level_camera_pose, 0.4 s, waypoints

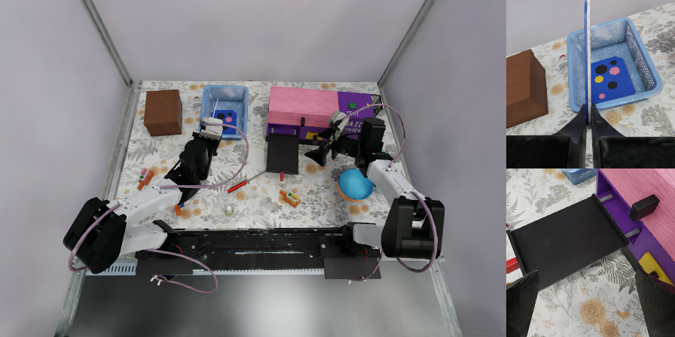R 228 774 511, -80 31 52, 55 0 84, 92. L -129 734 531, 11 8 99, 96 25 -13, 4. Camera 940, 2 88 47, 100 -2 0
R557694378420531552555500584092 L468684383511508599596525487004

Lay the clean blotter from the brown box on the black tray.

L482685376541503591559576471000
